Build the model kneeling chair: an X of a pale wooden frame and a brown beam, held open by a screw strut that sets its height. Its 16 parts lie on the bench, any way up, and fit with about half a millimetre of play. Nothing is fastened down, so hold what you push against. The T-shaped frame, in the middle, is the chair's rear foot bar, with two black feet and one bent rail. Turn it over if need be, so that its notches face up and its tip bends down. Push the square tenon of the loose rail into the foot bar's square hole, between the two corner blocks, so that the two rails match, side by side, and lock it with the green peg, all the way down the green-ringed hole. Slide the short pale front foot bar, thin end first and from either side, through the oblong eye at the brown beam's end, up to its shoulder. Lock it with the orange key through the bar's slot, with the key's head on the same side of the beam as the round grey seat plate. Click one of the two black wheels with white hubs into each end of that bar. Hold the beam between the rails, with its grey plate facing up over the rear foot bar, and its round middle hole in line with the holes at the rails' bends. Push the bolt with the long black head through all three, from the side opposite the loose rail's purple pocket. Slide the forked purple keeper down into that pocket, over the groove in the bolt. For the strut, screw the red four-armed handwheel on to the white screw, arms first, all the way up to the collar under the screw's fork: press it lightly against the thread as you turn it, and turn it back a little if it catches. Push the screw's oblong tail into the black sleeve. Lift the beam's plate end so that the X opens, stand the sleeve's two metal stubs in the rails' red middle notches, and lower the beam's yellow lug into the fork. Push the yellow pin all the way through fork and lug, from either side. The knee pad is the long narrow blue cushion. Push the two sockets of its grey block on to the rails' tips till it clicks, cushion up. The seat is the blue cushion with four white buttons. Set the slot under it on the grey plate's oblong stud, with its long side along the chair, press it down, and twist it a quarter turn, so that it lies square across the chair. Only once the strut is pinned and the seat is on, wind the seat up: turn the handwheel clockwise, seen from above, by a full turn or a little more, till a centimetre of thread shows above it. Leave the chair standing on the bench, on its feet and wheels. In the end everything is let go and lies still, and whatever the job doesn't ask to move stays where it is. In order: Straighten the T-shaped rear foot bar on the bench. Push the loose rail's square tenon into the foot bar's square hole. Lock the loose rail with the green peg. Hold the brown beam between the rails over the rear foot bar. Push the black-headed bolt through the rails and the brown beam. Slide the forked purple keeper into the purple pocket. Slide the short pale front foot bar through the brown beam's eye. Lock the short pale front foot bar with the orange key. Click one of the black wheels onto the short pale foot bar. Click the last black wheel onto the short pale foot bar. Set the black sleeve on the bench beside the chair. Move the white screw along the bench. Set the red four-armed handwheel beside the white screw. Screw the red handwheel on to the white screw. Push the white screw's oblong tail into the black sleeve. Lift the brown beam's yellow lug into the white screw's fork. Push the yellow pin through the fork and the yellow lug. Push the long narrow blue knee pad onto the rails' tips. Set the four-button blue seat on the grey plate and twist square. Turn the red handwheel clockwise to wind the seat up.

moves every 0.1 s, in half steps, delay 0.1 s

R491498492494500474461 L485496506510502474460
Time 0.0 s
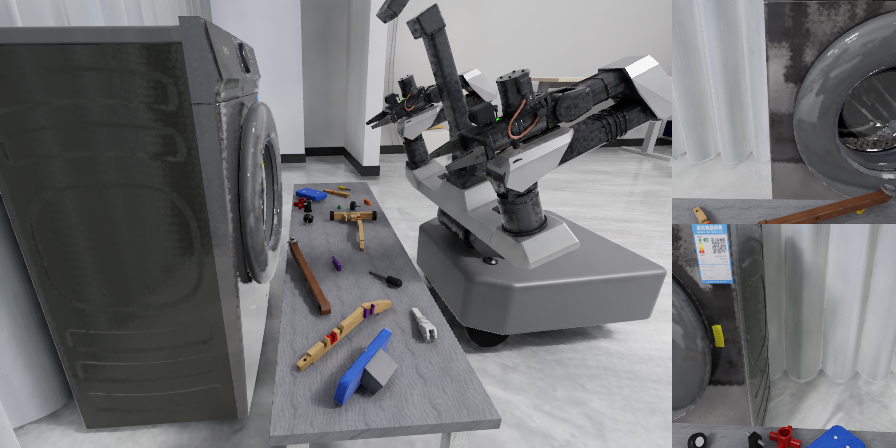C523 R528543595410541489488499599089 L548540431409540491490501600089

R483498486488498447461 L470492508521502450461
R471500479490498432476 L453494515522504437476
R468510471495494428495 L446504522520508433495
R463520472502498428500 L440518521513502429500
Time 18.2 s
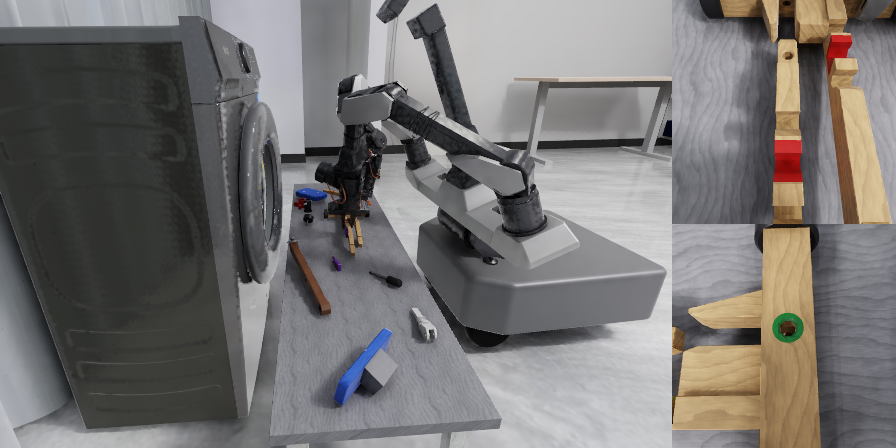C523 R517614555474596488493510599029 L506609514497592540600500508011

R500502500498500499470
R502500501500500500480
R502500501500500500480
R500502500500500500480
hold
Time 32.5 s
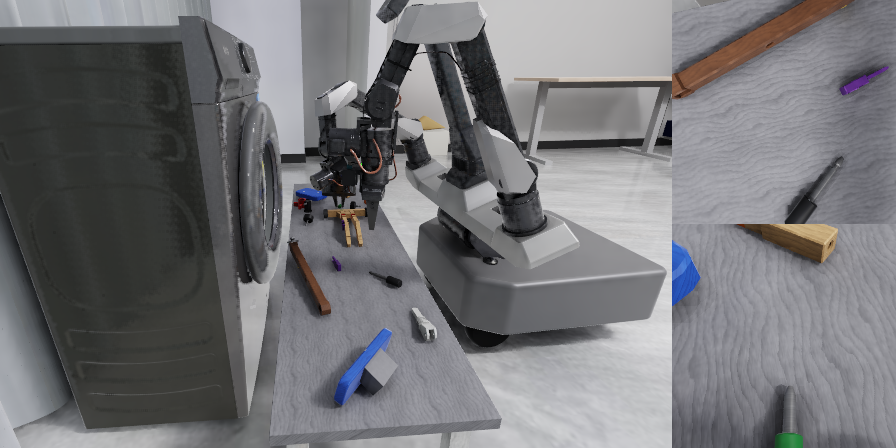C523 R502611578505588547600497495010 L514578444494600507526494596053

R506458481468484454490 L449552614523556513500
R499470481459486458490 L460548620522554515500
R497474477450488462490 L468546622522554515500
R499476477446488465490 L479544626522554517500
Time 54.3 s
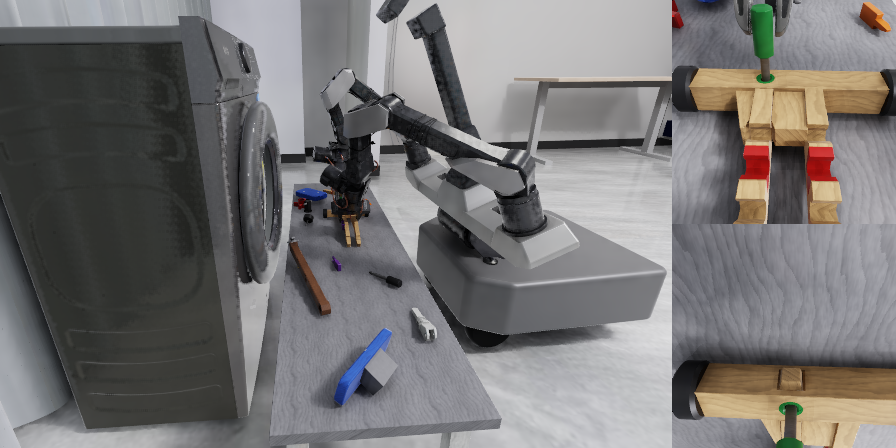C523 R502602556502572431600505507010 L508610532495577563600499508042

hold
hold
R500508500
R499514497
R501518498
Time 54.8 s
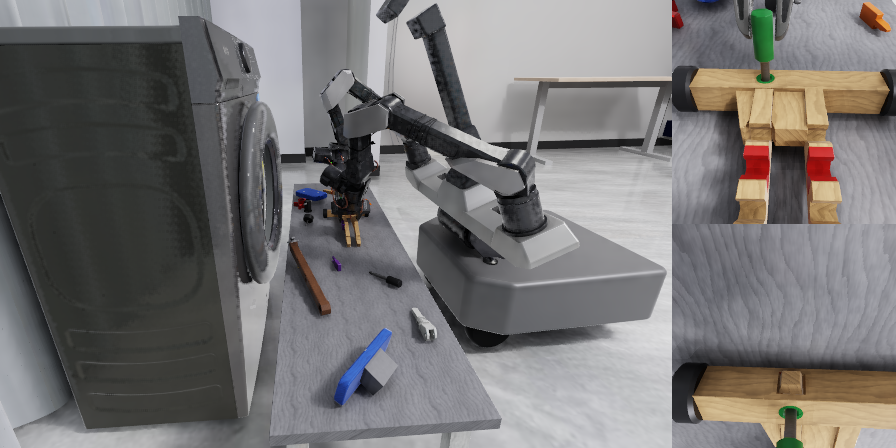C523 R502603556502572431600505507010 L508610532495577563600499508042

R501516498
R501510498
R501512498500502500491
R501514498
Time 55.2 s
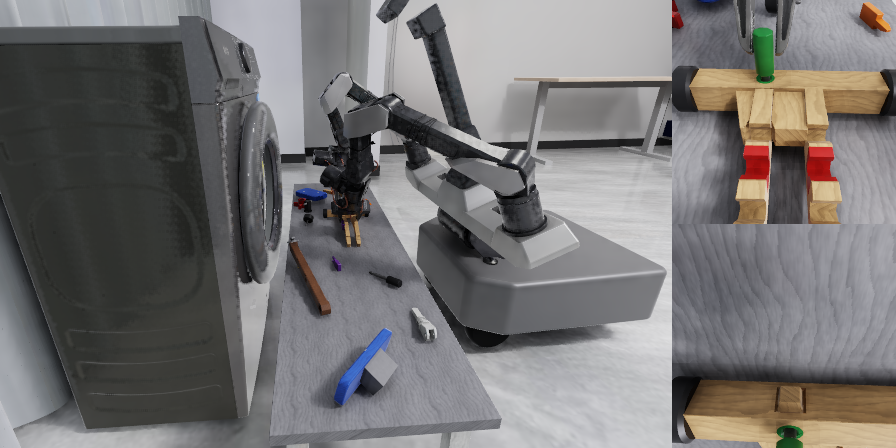C523 R502605556501573431600504507010 L508610532495577563600499508042

R500510500
R498504499
R500504500
R500504500
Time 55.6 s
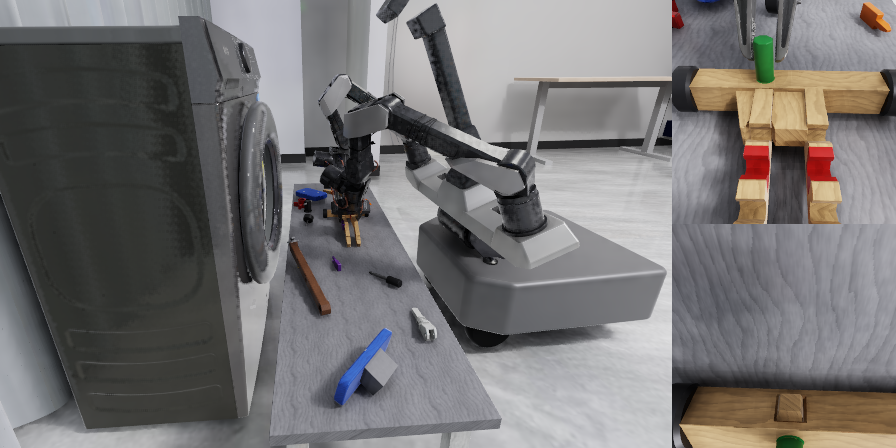C523 R502606556501572431600505506010 L508610532495577563600499508042

R500504500
R501504498
R500504500
R500504500
R500504500
R500504500
R500504500
R500504500
R500504500
R500504500
R500498500
R500490500
R500492500
R500494500
R498494499
R498494499
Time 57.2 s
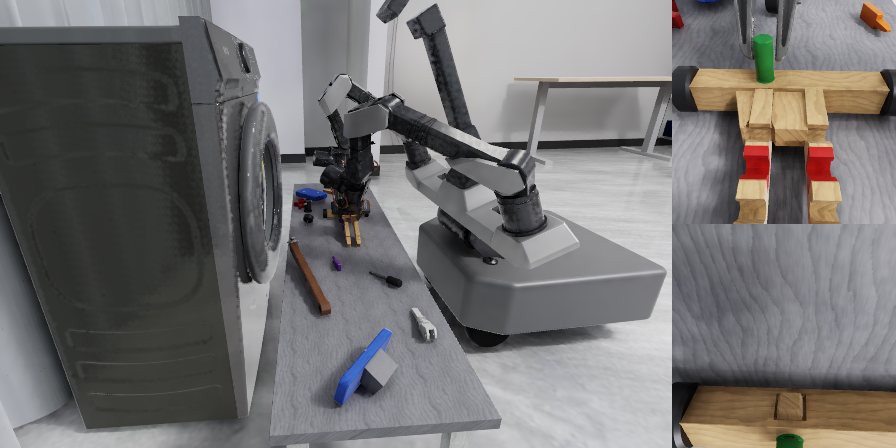C523 R502605556501573431600505506010 L508610532495577563600499508042

R500494500
R500496500
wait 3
R498498499500500500519
R498500499500500500519
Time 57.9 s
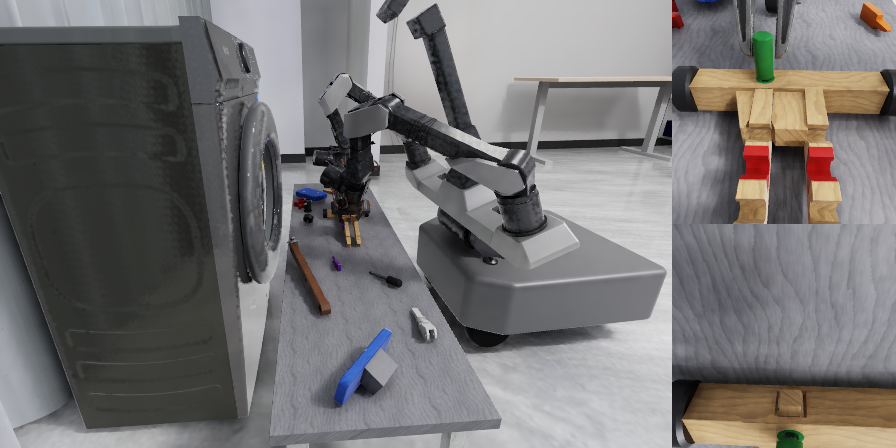C523 R502605556501573431600505506012 L508610532495577563600499508042

R500500500498500499514
hold
hold
hold
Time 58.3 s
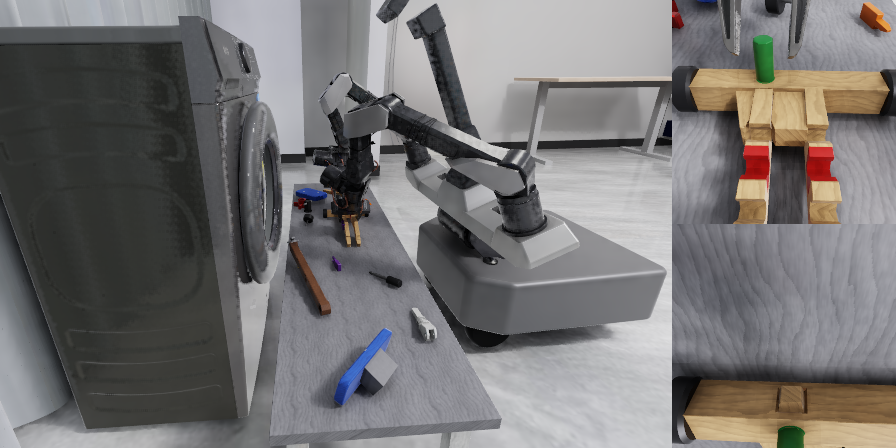C523 R502605556501572431600505506028 L508610532495577563600499508042

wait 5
L500500500500500500519
L500500500500500500519
L501498498500500500515
L496490502
L494488503
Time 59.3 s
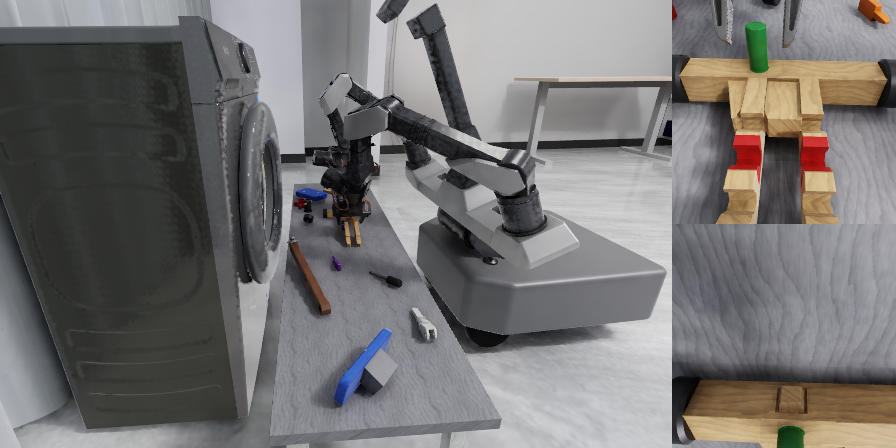C523 R502605556501572431600504506028 L509612532496578563600499508060

L495490502
L497494501
hold
hold
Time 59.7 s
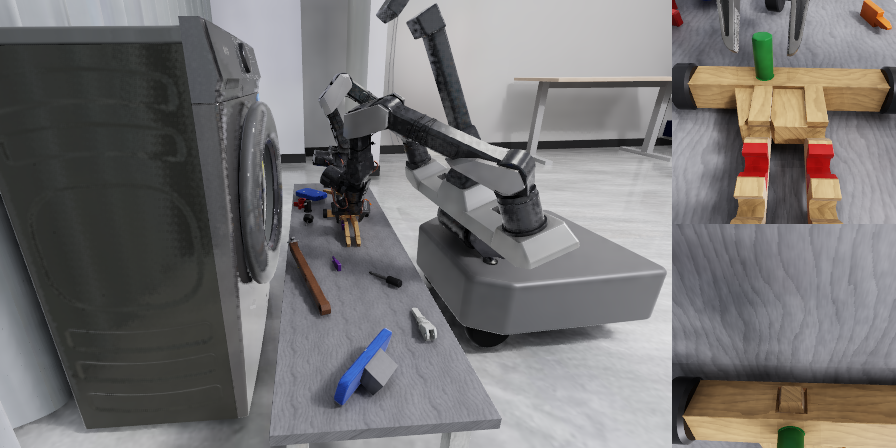C523 R502605556501572431600504506028 L508611532495578563600499508060

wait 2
R501486514 L500472500
R502472529 L500442500
R495462536 L482434471
R492458535502502505500 L466442439501500498500
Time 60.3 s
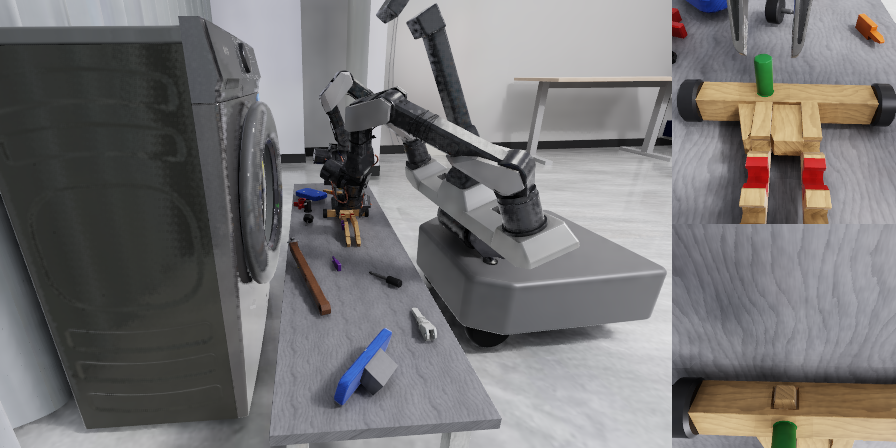C523 R503602559502572431600503507028 L508604532496577563600499508060

R491474520 L456464399498496495478
R494488506 L454470382500494496478
L465468375500492496488
L470464375500492496500
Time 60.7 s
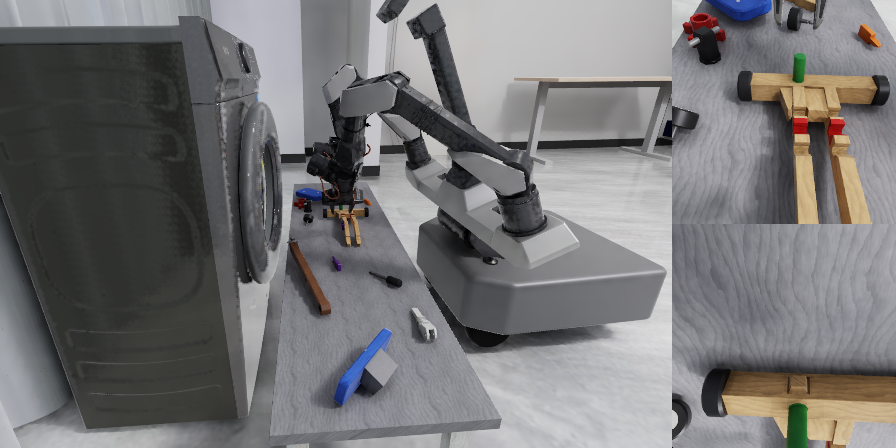C523 R501598563499573431600506505028 L500596510497577564600496509038

L476464376504492498500
L477468374504490500500
L474482371503488499500
L467492371504486500500
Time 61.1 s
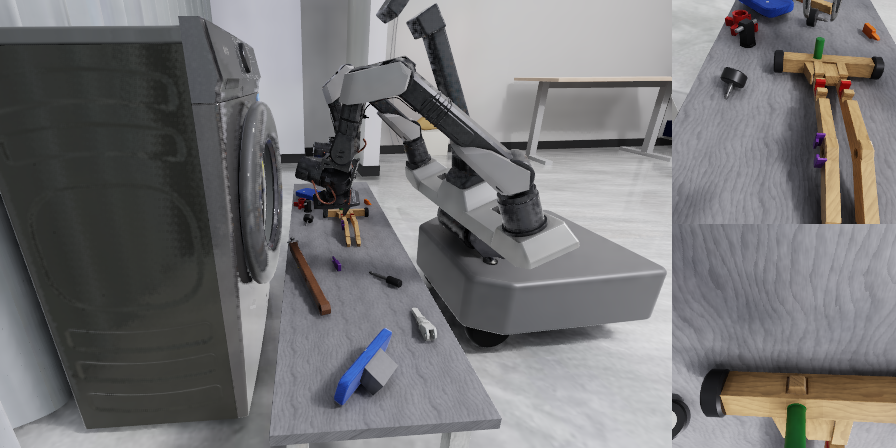C523 R501598563500573431600506506028 L496589487495574567599496513038

L462510373506486501500
L459524373505486498500
L461530374506484501500
L465532375507484504500
